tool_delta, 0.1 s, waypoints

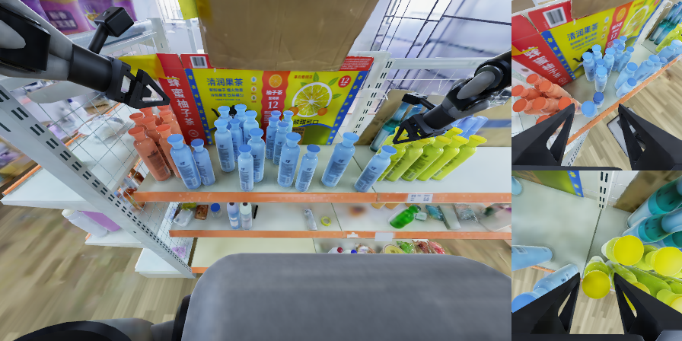R 491 320 451, -10 93 35, 96 0 27, 53. L -226 150 375, 44 64 63, 82 0 -58, 69. Base. Camera 494, 0 72 69, 100 0 0

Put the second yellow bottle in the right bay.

R500500500500500500504 L500500500499500501501 B500500500
